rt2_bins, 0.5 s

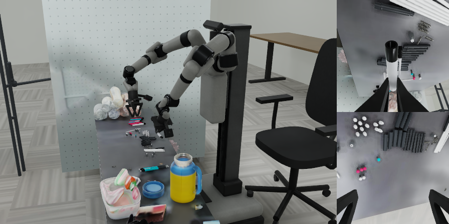R 419 -96 134, 3 37 -93, -6 93 37, 89. L 337 59 85, 14 -49 -86, 98 16 7, 9. Camera 856 1708 826, -31 -89 -34, -94 33 0

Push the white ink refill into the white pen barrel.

0 106 94 100 86 132 150 2 128 128 128 128 128 128 247
